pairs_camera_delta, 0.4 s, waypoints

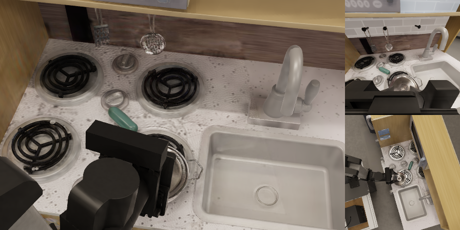R -35 83 647, 30 -52 80, 95 27 -18, 47. Camera 645, 0 -59 -80

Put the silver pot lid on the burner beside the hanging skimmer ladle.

position x=+7 y=-3 z=+9 rotation rx=-1.6 ry=+1.4 rz=+0.3 grip=-1
